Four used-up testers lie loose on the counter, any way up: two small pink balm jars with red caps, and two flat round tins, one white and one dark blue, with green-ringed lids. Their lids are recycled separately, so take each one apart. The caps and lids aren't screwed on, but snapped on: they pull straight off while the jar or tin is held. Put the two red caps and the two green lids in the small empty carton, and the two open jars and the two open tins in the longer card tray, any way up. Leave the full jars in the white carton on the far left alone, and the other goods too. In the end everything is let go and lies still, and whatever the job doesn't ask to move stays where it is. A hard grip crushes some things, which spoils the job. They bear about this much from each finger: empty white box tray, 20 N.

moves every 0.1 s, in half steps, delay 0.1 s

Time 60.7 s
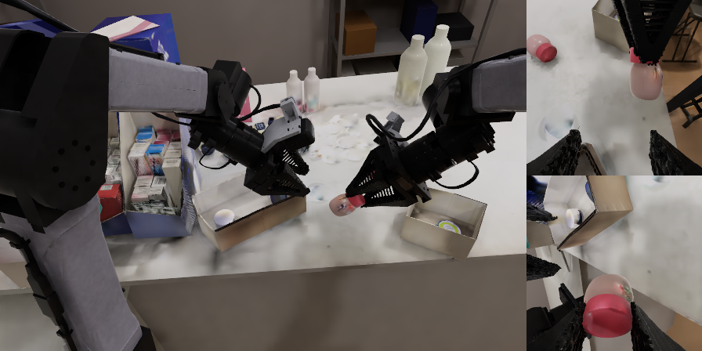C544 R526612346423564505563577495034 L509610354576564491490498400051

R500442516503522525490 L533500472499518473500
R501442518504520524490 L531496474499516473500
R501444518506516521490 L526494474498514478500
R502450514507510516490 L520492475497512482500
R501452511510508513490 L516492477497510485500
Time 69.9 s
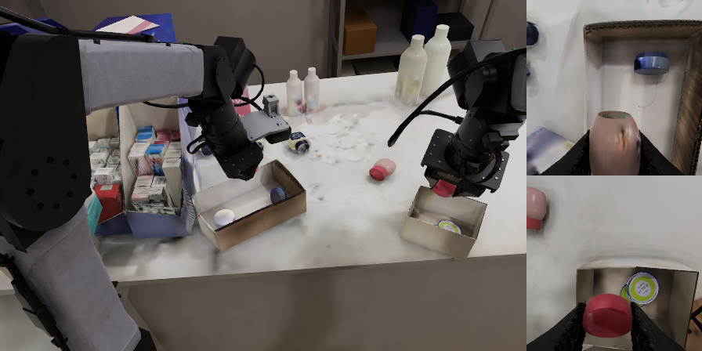C544 R564615350503595530585514449034 L482614367512595527546519413030

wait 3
R500524503 L502526494
R502544507 L503550490
R501558506 L502570488
R501560508 L499576492
R501558508 L503564500
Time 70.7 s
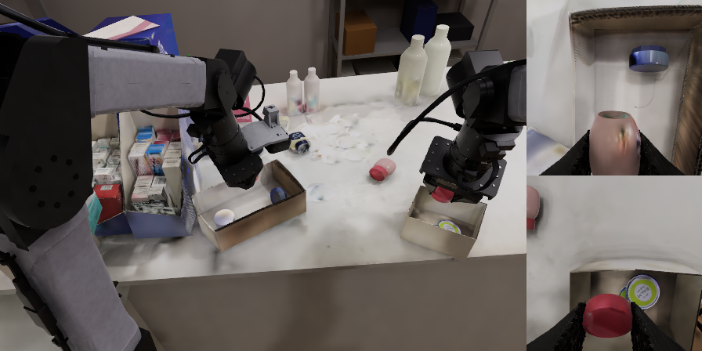C544 R564620350503595530585514449034 L481622365511596525546517413030

R501544508 L507540508505500497490
R501538508 L505532507508498496490
R499534507 L503530505505498497490
R499538504 L501536498
R500538500 L501534498
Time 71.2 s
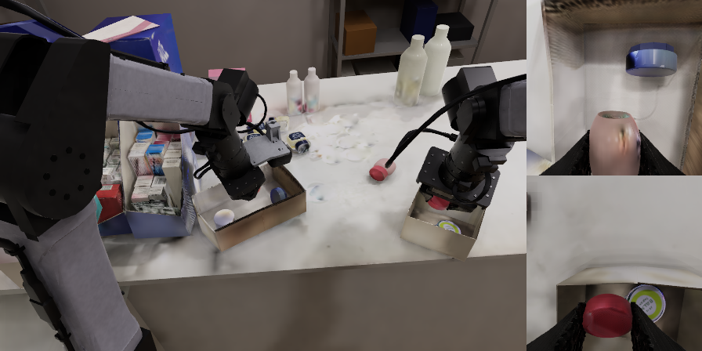C544 R564625351503595532585514449034 L482627366512596526546518413030

R500538500 L500534497
R500536500 L500532497
R500536500 L500532497
R498534499 L498528496
R498528499 L498522496
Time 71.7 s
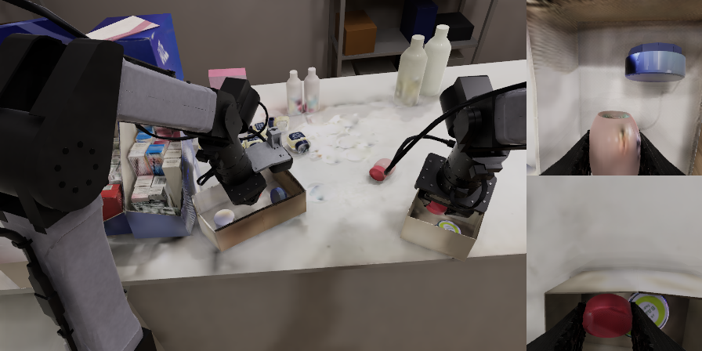C544 R564628351503595532585514449034 L482631367512596526546518413030

R498524499 L499518494
R498522499 L499514494
R498522496493498502490 L498516493
R498522496493498502490 L496516492
R498518496 L498512493
